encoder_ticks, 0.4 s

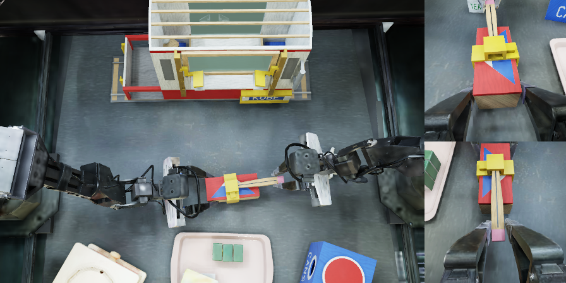R joints -9 -12 64 -43 -16 33, 7 -129 77, -8 76 -65, 99 10 -1, 15. L joints -6 21 51 -14 -51 6, -7 17 34, 7 -92 -39, -100 -8 0, 52. Camera -147 20 976, 26 -1 -96, -2 -100 0
1945,1911,2779,1560,1862,2424,15,1980,2290,2626,1890,1465,2113,52

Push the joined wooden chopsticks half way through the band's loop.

1948,1923,2768,1568,1863,2418,0,1980,2290,2626,1890,1465,2113,10
